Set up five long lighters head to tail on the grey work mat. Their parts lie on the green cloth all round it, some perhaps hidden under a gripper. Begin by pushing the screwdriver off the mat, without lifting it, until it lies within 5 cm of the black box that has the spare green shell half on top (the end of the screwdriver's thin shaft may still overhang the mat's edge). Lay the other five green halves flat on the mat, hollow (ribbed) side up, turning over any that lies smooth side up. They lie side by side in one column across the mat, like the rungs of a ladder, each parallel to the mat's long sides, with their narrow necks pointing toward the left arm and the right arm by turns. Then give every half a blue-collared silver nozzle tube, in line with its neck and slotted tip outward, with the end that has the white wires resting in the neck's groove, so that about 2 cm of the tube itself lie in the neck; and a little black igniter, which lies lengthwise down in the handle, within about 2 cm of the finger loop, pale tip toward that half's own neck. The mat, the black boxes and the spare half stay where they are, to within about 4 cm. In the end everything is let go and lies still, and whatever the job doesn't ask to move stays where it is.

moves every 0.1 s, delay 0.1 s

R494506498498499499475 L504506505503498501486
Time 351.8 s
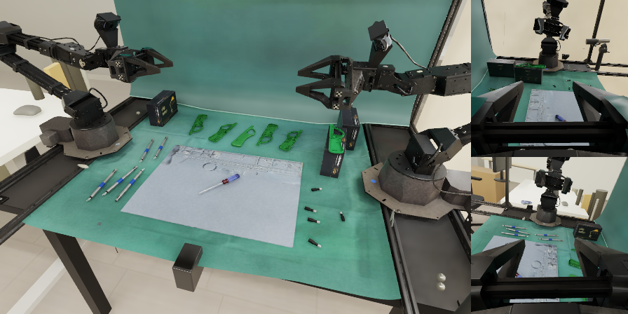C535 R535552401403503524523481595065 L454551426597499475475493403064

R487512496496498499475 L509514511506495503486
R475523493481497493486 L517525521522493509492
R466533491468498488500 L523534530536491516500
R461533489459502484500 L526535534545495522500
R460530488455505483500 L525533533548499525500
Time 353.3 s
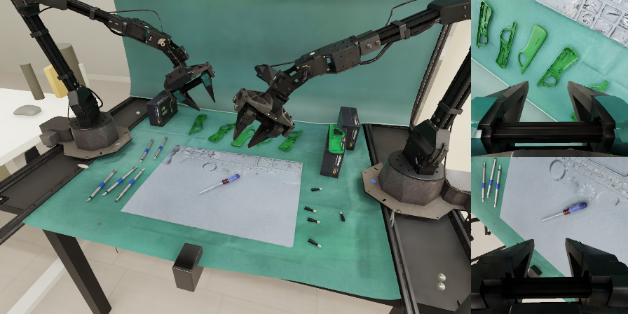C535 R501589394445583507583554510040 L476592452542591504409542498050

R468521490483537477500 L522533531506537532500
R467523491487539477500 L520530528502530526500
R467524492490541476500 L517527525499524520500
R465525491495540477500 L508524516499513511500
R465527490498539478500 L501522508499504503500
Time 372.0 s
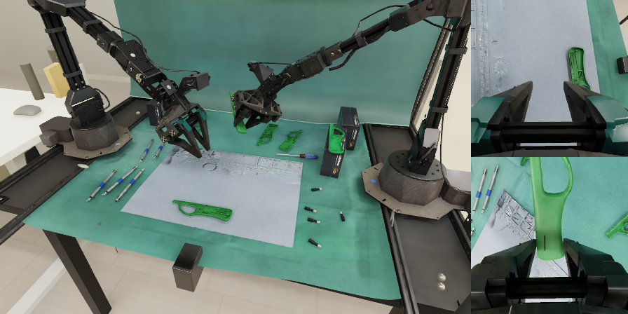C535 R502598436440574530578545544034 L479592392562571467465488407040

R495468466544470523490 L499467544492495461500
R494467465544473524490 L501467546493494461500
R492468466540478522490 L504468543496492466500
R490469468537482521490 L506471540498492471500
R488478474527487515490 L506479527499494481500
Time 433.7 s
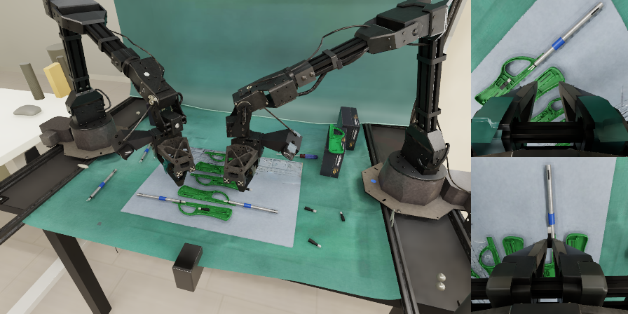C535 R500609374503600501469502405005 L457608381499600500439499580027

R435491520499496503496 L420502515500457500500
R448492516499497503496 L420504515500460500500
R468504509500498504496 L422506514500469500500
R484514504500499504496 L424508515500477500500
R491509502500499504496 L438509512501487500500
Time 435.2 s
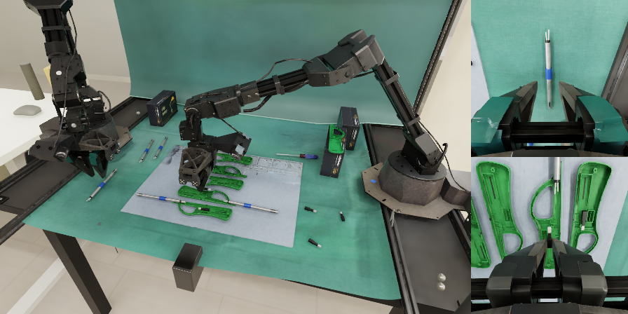C535 R477616381501600501475501403005 L406614392501600499402501519027

R498495501 L500502501
R498497501
hold
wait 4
R498507500 L501511500
R497515501500499499495 L501521500
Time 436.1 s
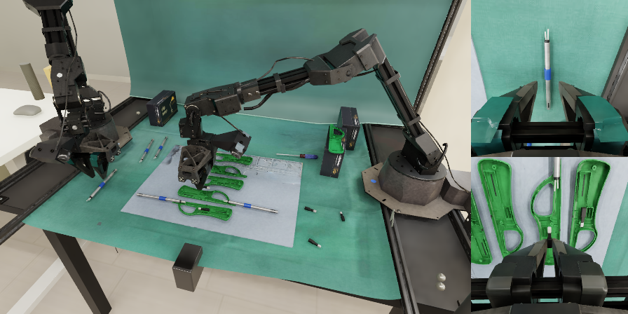C535 R477614381500600501475501403005 L406615392500600500402500518027

R497519500 L501523501
R499523499 L501520500
R501519499 L500512500
R502514499 L500505501
R503512499
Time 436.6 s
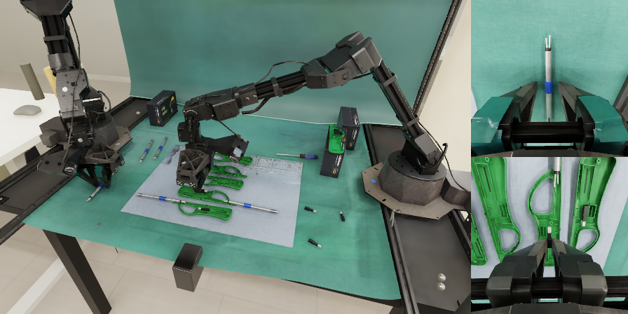C535 R475617381499600501476500403005 L406623392500600500402500518027

R503512499
R503512499
R502508499
R501504500
R501503499
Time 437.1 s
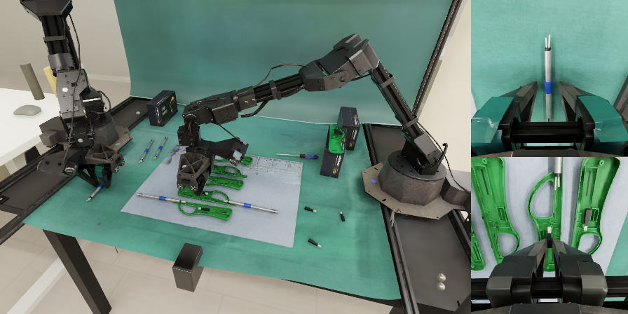C535 R475619381500600501476501403005 L406623392500600500402500518027

hold
hold
hold
hold
R500500499499500500521 L501499499500500499473
R500500499500500500521 L501500499500500499473
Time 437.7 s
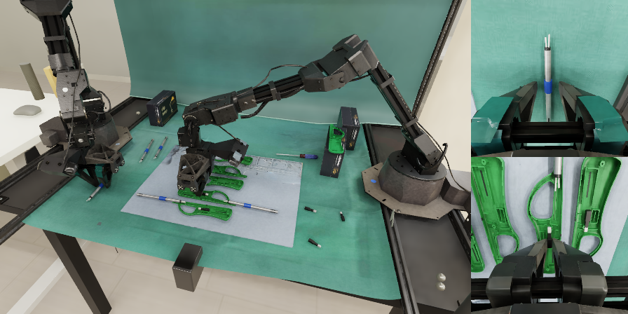C535 R475620381501600501476501403007 L406623392500600500402500518020

R500500501500500500515 L500500500500500499486
L499500499500500500492
L499500499500500500492
L499499499500500500492
hold
R499489501500500501500 L499492499499500500492
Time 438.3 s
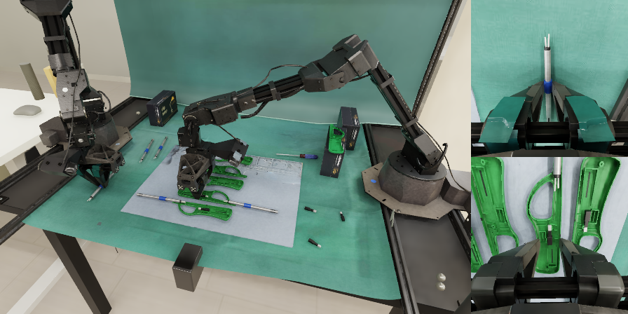C535 R475620381501600500476501403024 L406623393500600500402500518009

R498478500500500502500 L500484498
R510468493500502502500 L509475499498493499492
R520460486500504503500 L519469500498486499492
R543466473500510502500 L537470504498471499492
R560476460500514501500 L551472509498458499492
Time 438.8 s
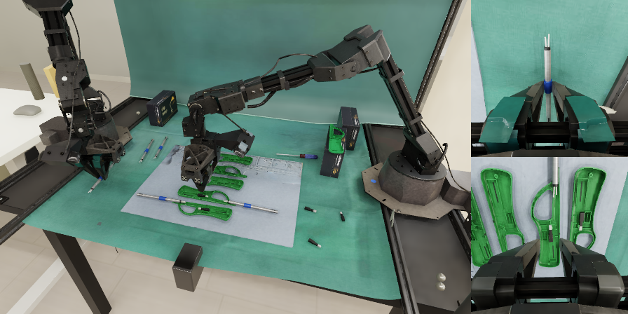C535 R481612379501600501471501404024 L409616394500600500400500507009

R571486453500516500500 L559479512498451499492
R574493453500518500500 L561483513499450499492
R575499456500518500500 L563489513499450499492
R575503458500518500500 L565492514499450499492
R574505458500513500500 L568496515499452499492
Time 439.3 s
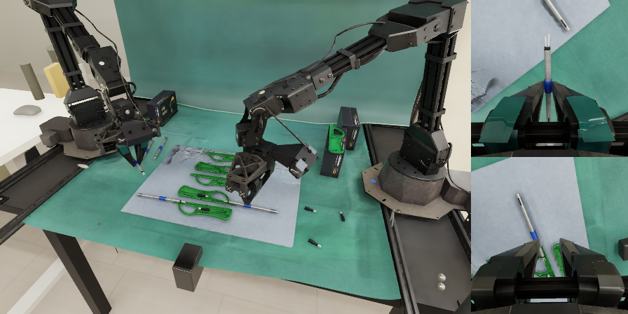C535 R510607360500600501446501416024 L434609399500600500423500436009

R572507459500509499500 L570498516499454499492
R560510467500503499500 L560500514499465499492
R548511475 L549501511499475498492
R530518488 L527510507499487498492
R518524498 L511517505499494498492
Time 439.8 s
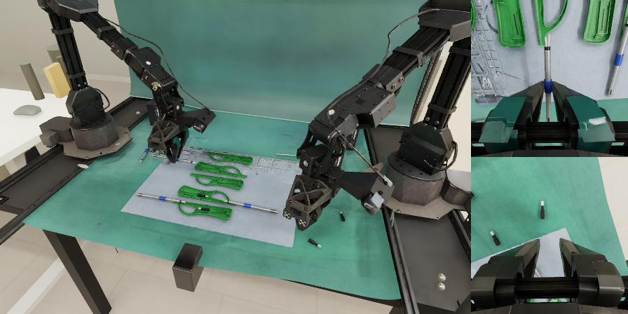C535 R535610344500600501438501421024 L457611405500600500470500405009

R511519502 L505512502
R507513502 L502505503
R506508502 L503499503
R505507502 L503499503
R505507501 L502499503
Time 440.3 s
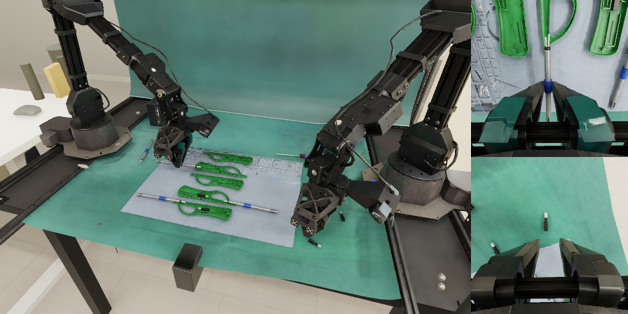C535 R537614344498600500439499421024 L459615406501600500472500404009

R505507502 L502499503
R504505501 L503498502
R503503501
R501501500
hold
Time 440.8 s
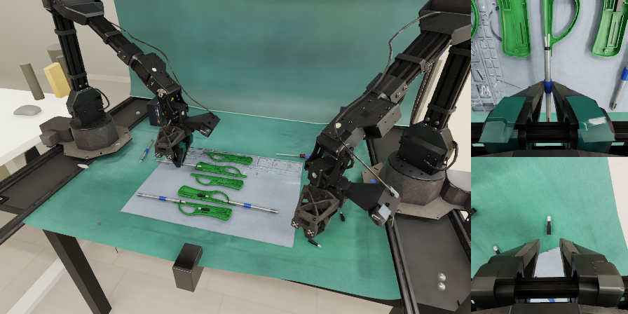C535 R538615345500600501438501422024 L459615406501600500473500404009

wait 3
R501509499500501500500 L500507500
R501518499499502500500 L500516499
R502522500 L499520500
R501519500 L497521500
R500511500 L498513500
R501505501 L498507500
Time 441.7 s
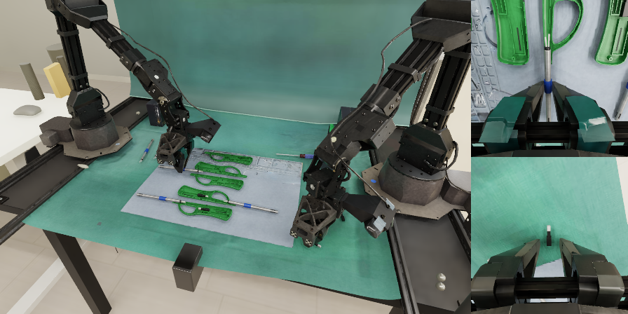C535 R539622344501600500436501423024 L460620406503600499474500404009

L498504500
L497504500
L497504500
L498502500
hold
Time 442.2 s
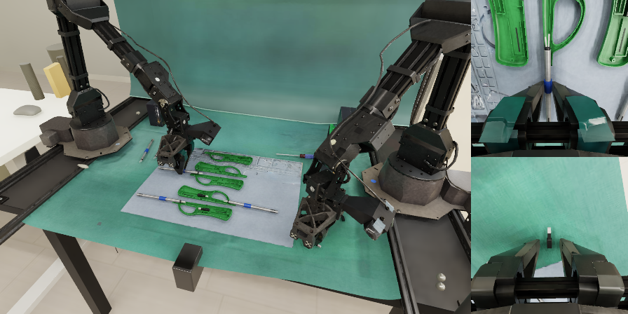C535 R539623344501600500436501423024 L460621406502600499474500404009

L498501500
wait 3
R499500500500500501475 L500500499501500500520
R499500500500501501475 L500501499501500500520
R500499499500501500488 L500500499500500500514
hold
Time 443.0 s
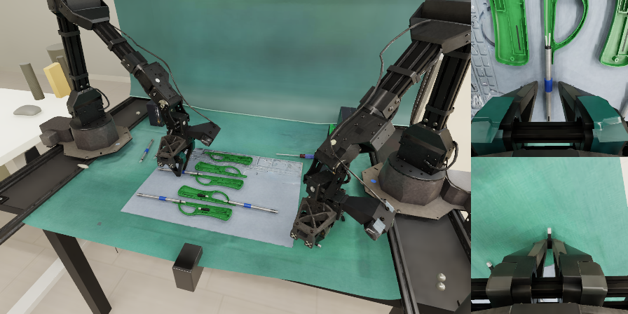C535 R539623344500600500436501423005 L459622406501600500474500403026

hold
hold
hold
R499491500500500501496 L501490499
R497482499499499502496 L502480499499500498500
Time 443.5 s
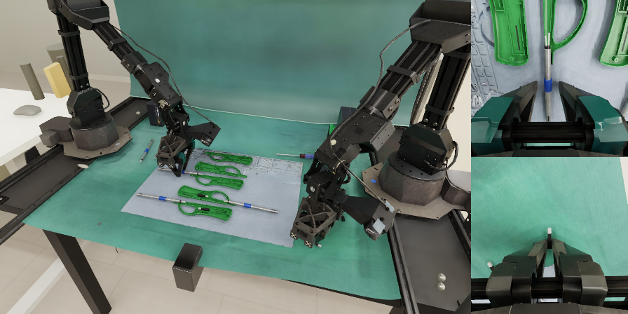C535 R539623345501600501436501424005 L459622406501600500474500403027

R490474506499508502496 L498469507499511497500
R482470512499518502496 L494462515499522497500
R470473524499534501496 L484469529500537499500
R463477532500546500496 L477478541501546500500
R461482534500552500496 L473488545502550501500
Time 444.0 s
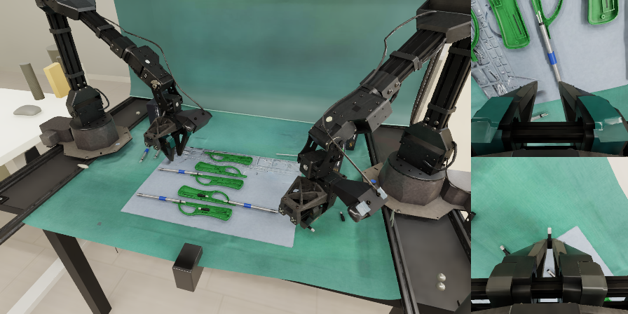C535 R534613350500600500416500445005 L455610412502600500440501420027

R462488533500553500496 L473494544501551501500
R464492533500553500496 L471500545501550501500
R463494533500552500496 L469504547501549501500
R463495532500552500496 L471508543500538501500
R463494532499553501496 L474511538500527501500
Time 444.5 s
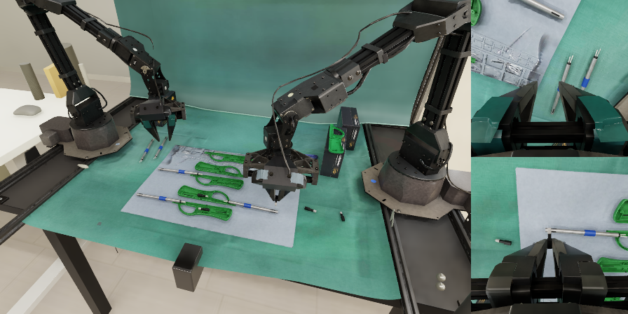C535 R518609365502600501404501527005 L442609431501600500400501491027

R462494533500553501496 L481516524500513501500
R462495533500553501496 L486520511500503501500
R460496535500553501496 L492515503
R459496536500552502496 L496508502
R457496539500551502496 L497504502
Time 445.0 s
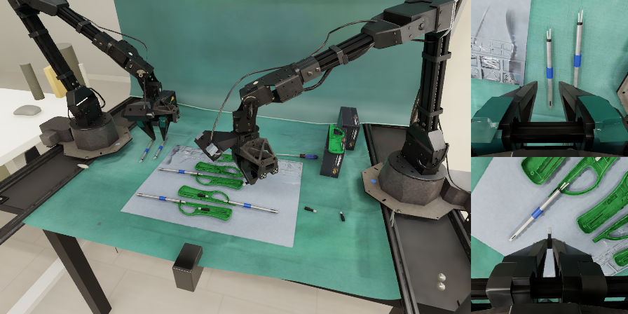C535 R504608380503600500458501591005 L436614439502600500400502509027

R455497540500550502496 L497504502
R459499537500541502496 L497504502
R464499533500532502496 L497504502
R478511520500517502496 L499502502
R489521509500506502496 L499501501
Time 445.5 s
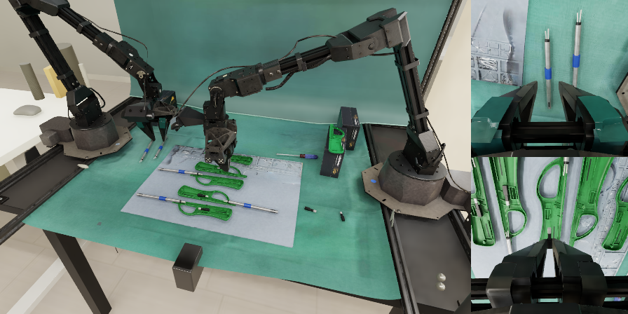C535 R489610395503600499522500597005 L436615439501600500400501508027

R494515503
R497506501
R498500501
R498499502
R498499501
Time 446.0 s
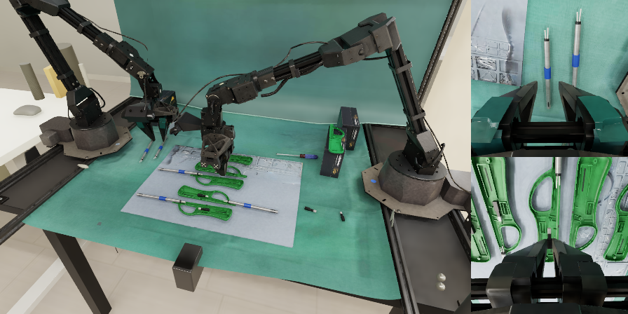C535 R488614397502600499525500597005 L436615439500600500400500508027

R498499502
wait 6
R498506501 L501511500
R496513502501500501496 L501521500
R497516501 L501523500
R499515501 L500521500
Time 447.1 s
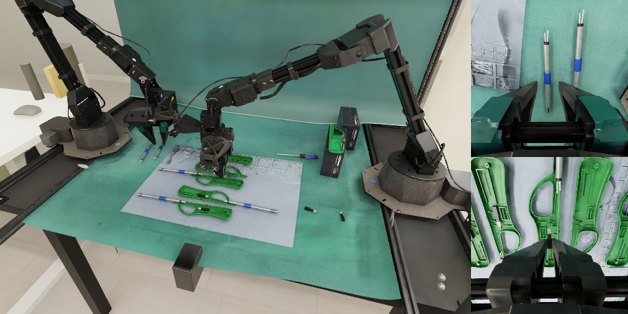C535 R486617397501600500525500597005 L436619439500600500400500508027

R501510500 L500512500
R502506500 L500505500
R503504500
R504504500
R503503500
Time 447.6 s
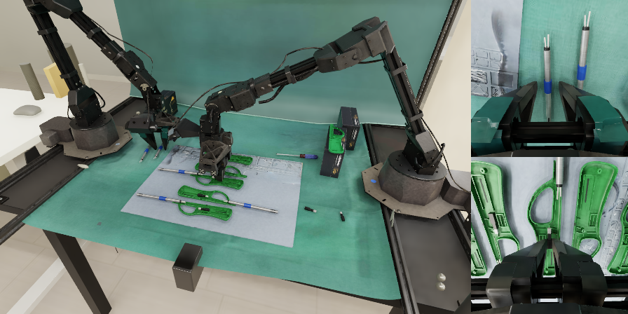C535 R486620397500600500525500597005 L436623439500600500400500508027

hold
hold
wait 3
R501500500500500500521 L501499500499500499473
R500500500500500500521 L501500500499500499473
R500499499500501501515 L500500500500499500486
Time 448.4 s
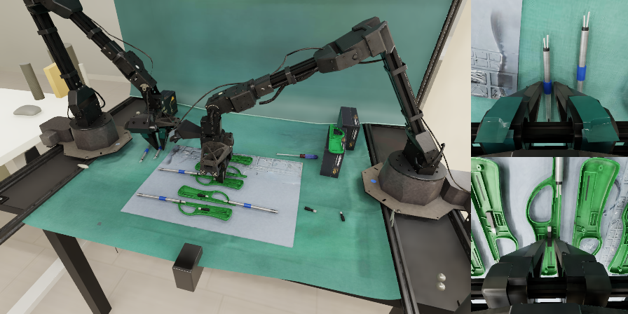C535 R487620397501600500525500597016 L436624439500600500400500508011

L500500500500500500492
L500500500500499500492
R499498501 L500500500500500500492
R499498501
R498487500 L501491500500500499492
R497476500500500502500 L502483500
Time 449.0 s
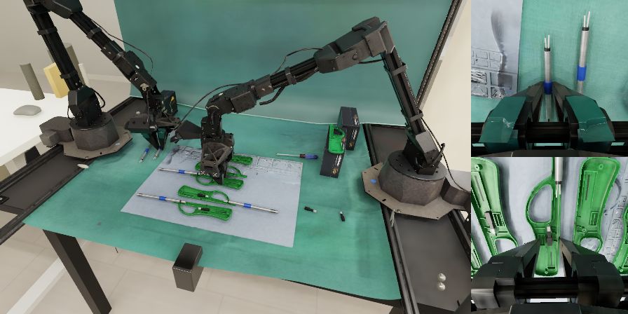C535 R487621397501600500526500597024 L436623439500600500400500508008

R509466494502501504500 L514475494500507498492
R521459487503502507500 L529470487500514498492
R546467475505506509500 L550470475500530499492
R563479464506508511500 L564473466500542500492
R572490459507509513500 L573479461501549500492
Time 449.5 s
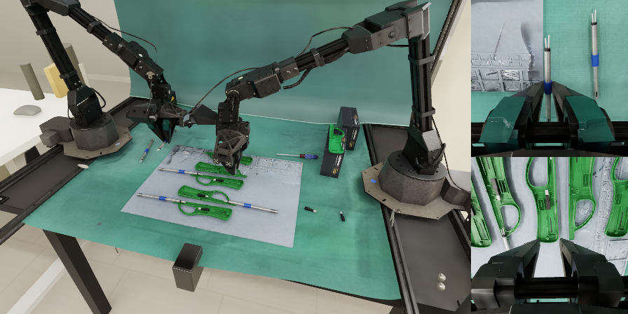C535 R498609392494600505534497594024 L446613434500600500405501532008

R575498460507509514500 L575484459500552500492
R575505463505506514500 L575489458500554500492
R574511464504503513500 L576490458500554500492
R561514471503499510500 L577492458499552499492
R548515477502495506500 L577492457499551499492
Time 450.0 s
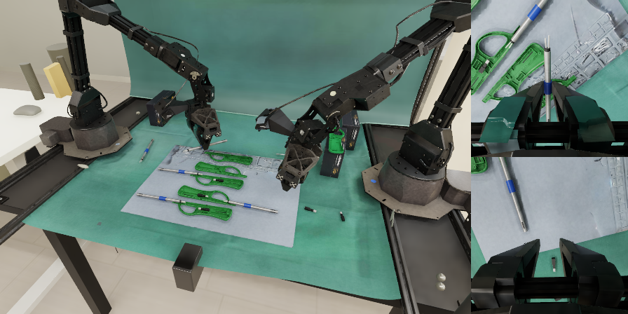C535 R530608375474596514548500588024 L477609417498600500460499592008

R531519490502495502500 L575494459499545499492
R518522500502497500500 L572494459499540499492
R509518503 L558494466499529498492
R505512502 L544495473499520498492
R504509502502499497500 L525506482499511498492
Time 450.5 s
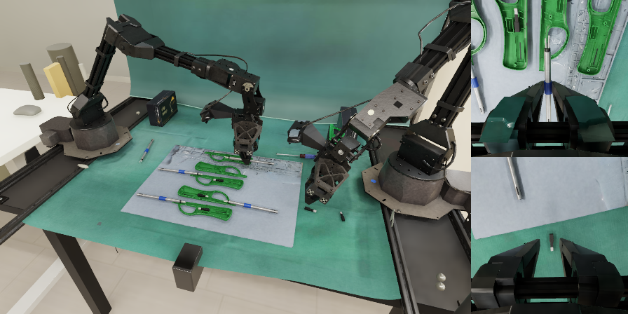C535 R540613371468594514545502589024 L506611402497600501520500598008

R504507501502499497500 L512517491500505498492
R504507501502499497500 L504511493500502498492
R503507501502499498500 L503499495499502497492
R502505501 L501495496
R502503500 L501492495
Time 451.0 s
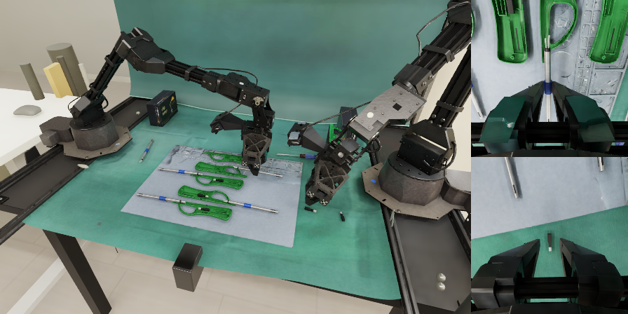C535 R541614371469594515545500589024 L510617400497600500526500597008

L501491496
L501491496
L501491496
L501491496
L501492498
